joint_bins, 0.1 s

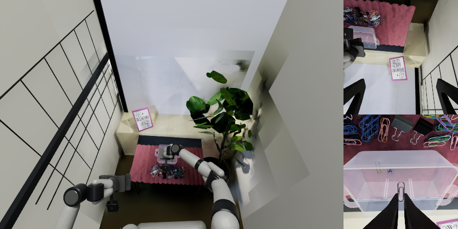R joints -49 9 -57 -66 -69 -33 -61, 544 25 77, 31 0 -95, 9 100 3, 7. L joints 52 81 115 -136 25 -67 -91, 275 251 361, 56 -3 -83, 0 100 -4, 89. Camera -47 22 1173, 67 -3 -74, -3 -100 1

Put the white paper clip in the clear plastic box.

128 129 127 126 128 130 128 6 128 128 128 128 128 128 128 252
